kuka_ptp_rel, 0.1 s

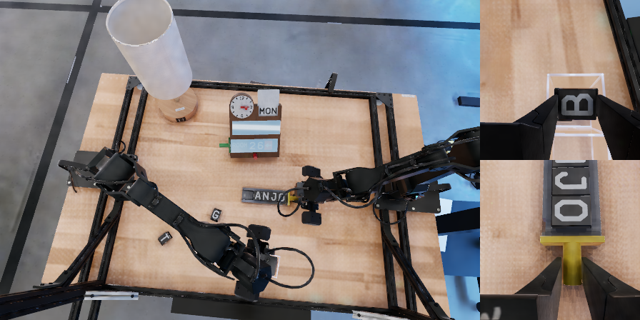R joints 11 91 30 1 6 10, -44 -145 17, 0 50 -86, 100 -1 0, 14. L joints -29 128 104 -31 -13 -18, -252 -47 106, -8 -58 -81, -99 15 -1, 31. Camera -241 29 905, 34 2 -94, 7 -100 0

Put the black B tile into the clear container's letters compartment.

R: GRIP(0.0)
L: PTP_REL {A1 0.05, A2 0.04, A3 0.18, A4 -0.23, A5 -0.03, A6 -0.01}
L: GRIP(0.1)
